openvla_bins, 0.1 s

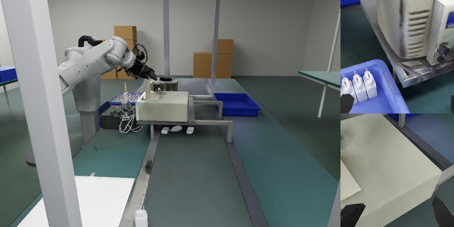R -98 -182 1229, 54 37 76, 76 16 -62, 60. L -256 -299 1957, 72 68 -16, -46 28 -84, 82. Camera 624, -1 -95 -32

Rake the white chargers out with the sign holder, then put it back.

117 109 135 126 118 128 185 128 128 128 128 128 128 255
